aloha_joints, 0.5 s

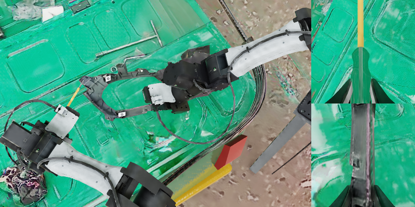R joints 48 117 81 -15 2 -13, 358 78 83, 45 46 -77, 82 -54 16, 24. L joints 12 122 101 -41 32 86, 519 327 117, 49 -44 -76, -87 -23 -43, 19. Camera 68 428 1118, 26 -31 -91, -77 -64 0
[0.207, 2.136, 1.757, -0.713, 0.555, 1.507, 0.20, 0.837, 2.036, 1.422, -0.262, 0.029, -0.221, 0.24]

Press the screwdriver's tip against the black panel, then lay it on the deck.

[0.195, 2.645, 2.329, -0.953, 0.638, 1.693, 0.00, 0.724, 2.429, 1.918, -0.553, -0.457, -0.665, 0.00]
